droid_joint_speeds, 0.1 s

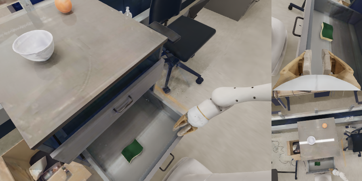R joints -68 48 64 118 12 33 -127, 250 -130 -323, 22 71 -67, 93 5 37, 22. Camera 246 174 402, 38 -38 -84, -71 -70 0

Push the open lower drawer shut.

[-0.86, 0.30, -0.09, -0.20, -0.15, 0.39, -0.96, 0.99]
